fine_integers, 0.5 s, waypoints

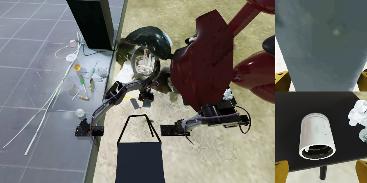R 165 -626 90, 88 -17 -44, -18 -98 3, 78. L 277 -128 -78, -31 -35 -89, -23 -88 42, 77. Camera -136 -27 896, 46 -1 -89, -2 -100 1
16473,-62585,9002,25623,-2073,15863,7805,27694,-12781,-7781,26846,-4049,-3638,7727

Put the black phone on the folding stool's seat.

16478,-62605,8987,25613,-2068,15873,7832,28631,-12899,-4246,26775,-4040,-3176,3626
